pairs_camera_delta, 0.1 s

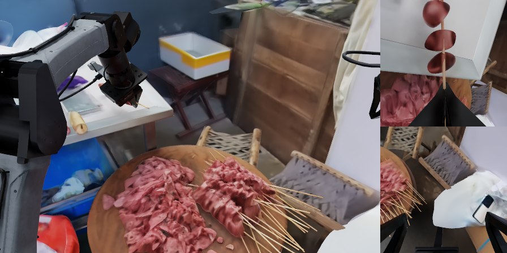R 392 -27 545, -1 50 87, 100 1 1, 98. L -150 -61 774, 10 53 84, 68 -66 33, 0. Camera 577, 0 -83 -56

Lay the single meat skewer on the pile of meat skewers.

L: position x=-6 y=-16 z=-12 rotation rx=+2.3 ry=-1.3 rz=-0.3
